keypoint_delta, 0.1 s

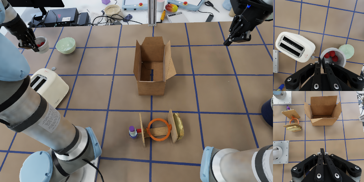R 326 464 467, -26 97 2, 8 0 100, 0. L -551 524 565, 0 100 0, -11 0 99, 8. Camera 775, -7 87 49, 100 8 0

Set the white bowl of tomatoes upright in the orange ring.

R500500500500500504500500495 L516500490501500492499500508
